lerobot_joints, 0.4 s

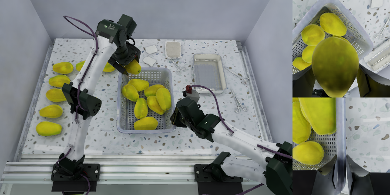R joints 44 63 33 -19 15 44, 222 -119 96, 65 26 -71, 2 -94 -33, 14. L joints -28 132 153 -96 -5 -77, 404 75 228, 29 -4 -96, 74 -62 26, 66. Camera -159 7 962, 49 0 -87, 1 -100 0
{"right_j1.pos": 44.0, "right_j2.pos": 62.5, "right_j3.pos": 33.4, "right_j4.pos": -19.0, "right_j5.pos": 15.3, "right_j6.pos": 43.6, "right_grip.pos": 17, "left_j1.pos": -27.8, "left_j2.pos": 131.7, "left_j3.pos": 153.1, "left_j4.pos": -96.3, "left_j5.pos": -5.2, "left_j6.pos": -77.4, "left_grip.pos": 77}

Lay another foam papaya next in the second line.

{"right_j1.pos": 44.0, "right_j2.pos": 62.5, "right_j3.pos": 33.4, "right_j4.pos": -19.0, "right_j5.pos": 15.3, "right_j6.pos": 43.6, "right_grip.pos": 0, "left_j1.pos": -27.9, "left_j2.pos": 133.1, "left_j3.pos": 153.5, "left_j4.pos": -96.1, "left_j5.pos": -5.3, "left_j6.pos": -77.6, "left_grip.pos": 41}
